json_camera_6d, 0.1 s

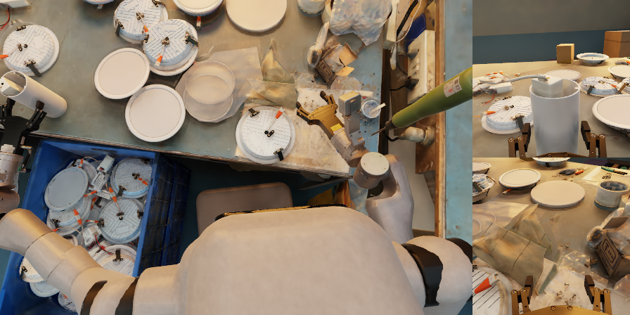R 216 -160 762, -40 -76 51, 90 -42 8, 70. L -559 -141 707, 14 -97 17, 99 14 -1, 70. Camera 778, 0 -18 -98
{"right": {"position": [0.216, -0.160, 0.762], "rotation": [-0.158, -0.494, -0.855, 0.904, -0.420, 0.076], "gripper": 0.070}, "left": {"position": [-0.559, -0.141, 0.707], "rotation": [0.011, -0.175, -0.984, 0.990, 0.142, -0.014], "gripper": 0.070}}

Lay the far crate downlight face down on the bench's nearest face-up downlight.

{"right": {"position": [0.211, -0.155, 0.778], "rotation": [-0.157, -0.493, -0.856, 0.904, -0.420, 0.076], "gripper": 0.070}, "left": {"position": [-0.559, -0.140, 0.707], "rotation": [0.009, -0.177, -0.984, 0.990, 0.141, -0.016], "gripper": 0.070}}
